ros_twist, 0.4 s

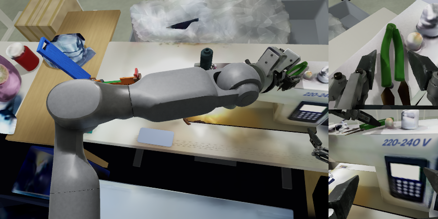R 421 -338 220, 93 24 -27, 25 -97 -1, 88. L 587 -270 253, 51 -66 -56, -79 -61 0, 43. Camera 154 -2 870, 44 18 -88, 8 -98 -16

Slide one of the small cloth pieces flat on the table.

right_twist: {linear: {x: 0.000, y: 0.000, z: 0.000}, angular: {x: 0.00, y: 0.00, z: 0.00}}
right_gripper: {position: 0.088}
left_twist: {linear: {x: -0.033, y: 0.040, z: 0.094}, angular: {x: 0.00, y: 0.00, z: 0.00}}
left_gripper: {position: 0.044}
